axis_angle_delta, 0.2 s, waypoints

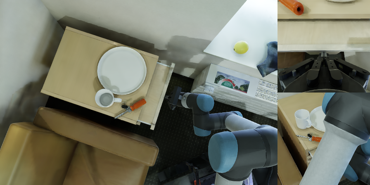R 594 98 -16, 34 41 -85, 76 -65 -1, 1. Camera 530 281 1310, 11 -3 -99, -37 -93 -1

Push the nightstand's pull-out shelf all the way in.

position: 2.5 3.1 -0.1; rotation: -0.31 0.13 0.94 0.1; gripper: 0.0
